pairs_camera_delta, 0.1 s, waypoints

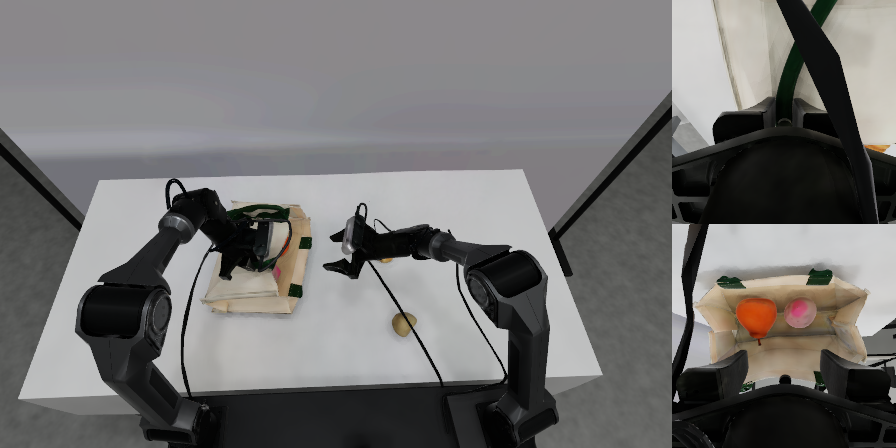R -9 68 940, -84 14 52, -20 82 -54, 72. L -192 89 893, 25 54 80, 23 -84 50, 15. Camera 987, 0 -54 -84

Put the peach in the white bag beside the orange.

R: position x=+1 y=-1 z=+0 rotation rx=+0.0 ry=-0.1 rz=+0.0 grip=+1 | L: position x=+2 y=+3 z=+5 rotation rx=+0.0 ry=-0.4 rz=-0.2 grip=-15
